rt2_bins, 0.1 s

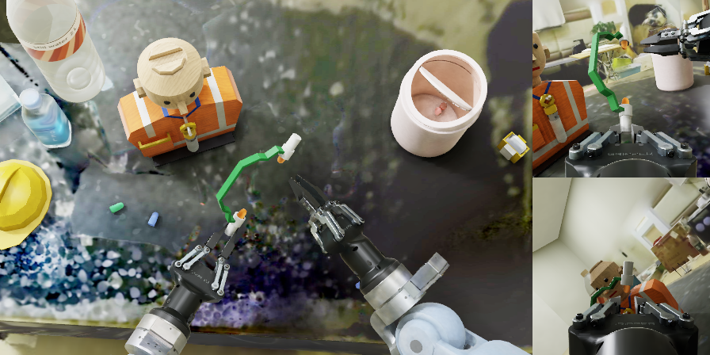R 472 -92 188, 87 48 7, 38 -60 -71, 19. L 443 21 98, 74 -63 -25, -67 -71 -21, 15. Camera 160 19 1231, 30 -6 -95, -19 -98 0

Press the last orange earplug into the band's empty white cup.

0 128 128 129 128 128 128 206 142 140 144 146 123 122 255
